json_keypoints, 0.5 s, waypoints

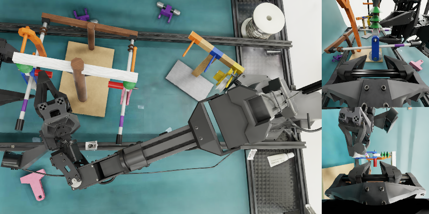R 9 101 170, 92 39 1, 0 -2 100, 32. L 31 141 102, -10 -97 -22, -99 11 1, 62. Camera -171 -3 758, 22 -22 -95, -3 -97 22
{"right": {"points": [-101.7, 53.5, 168.5, 8.7, 101.1, 143.8, 8.6, 100.1, 195.4]}, "left": {"points": [43.1, 257.5, 128.2, -10.0, 145.4, 102.1, 71.3, 136.8, 101.5]}}

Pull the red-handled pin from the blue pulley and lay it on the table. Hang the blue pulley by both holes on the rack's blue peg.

{"right": {"points": [-98.7, 53.8, 167.6, 11.9, 101.2, 142.4, 11.7, 100.1, 195.3]}, "left": {"points": [43.5, 255.1, 129.6, -10.5, 143.2, 104.1, 71.2, 134.0, 104.1]}}
